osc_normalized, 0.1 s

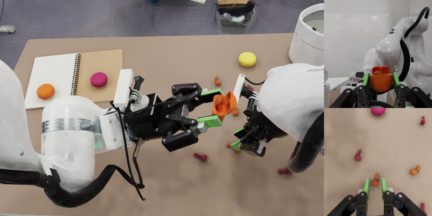R 403 -84 42, 14 51 -85, 96 -27 -1, 28. L 342 -21 241, -9 -90 42, -99 10 1, 49. Camera -12 18 694, 61 10 -78, 7 -99 -8

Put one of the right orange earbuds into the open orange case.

[0.000, 0.001, -0.045, 0.000, 0.000, 0.000, 0.31, 0.000, 0.000, 0.000, 0.000, 0.000, 0.000, 0.78]
